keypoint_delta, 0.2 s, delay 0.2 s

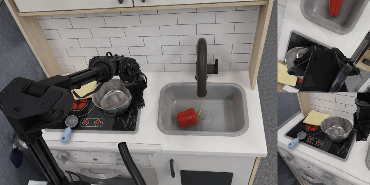R -97 641 514, 9 98 16, 28 13 -95, 39. Camera 794, -11 76 63, 99 15 0

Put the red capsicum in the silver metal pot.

R541526513537501499526494471
